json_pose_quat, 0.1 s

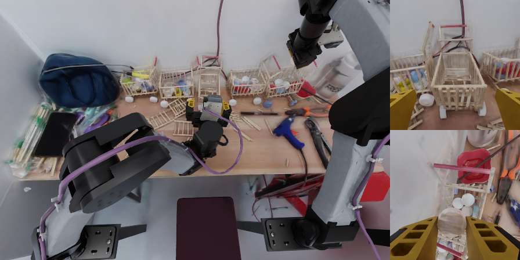R 507 -362 179, 30 -35 -89, -95 -21 -24, 29. L 396 -63 88, 99 -10 -2, -10 -99 -2, 93. Camera 48 9 540, 47 -4 -88, -3 -100 3
{"right": {"position": [0.507, -0.362, 0.179], "rotation": [0.039, 0.743, -0.626, 0.236], "gripper": 0.029}, "left": {"position": [0.396, -0.063, 0.088], "rotation": [0.027, 0.714, -0.044, 0.698], "gripper": 0.093}}

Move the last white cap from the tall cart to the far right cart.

{"right": {"position": [0.510, -0.372, 0.152], "rotation": [0.059, 0.741, -0.633, 0.213], "gripper": 0.024}, "left": {"position": [0.367, -0.059, 0.097], "rotation": [0.037, 0.720, -0.036, 0.692]}}
